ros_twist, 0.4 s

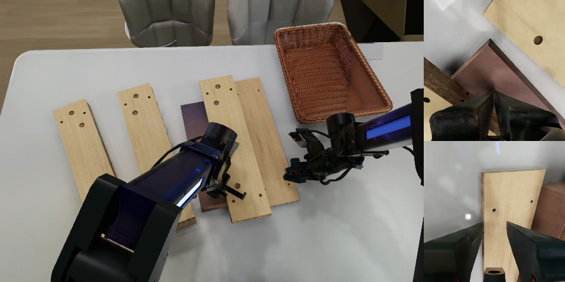R 354 -235 23, 9 49 -87, -4 87 49, 28. L 369 -29 68, 10 -11 -99, 68 73 -1, 0. Camera 173 13 800, 38 -8 -92, -21 -98 0

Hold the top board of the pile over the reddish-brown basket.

right_twist: {linear: {x: 0.013, y: -0.020, z: -0.003}, angular: {x: -0.01, y: 0.20, z: 0.00}}
right_gripper: {position: 0.027}
left_twist: {linear: {x: 0.001, y: 0.001, z: 0.000}, angular: {x: 0.00, y: 0.00, z: 0.00}}
left_gripper: {position: 0.000}
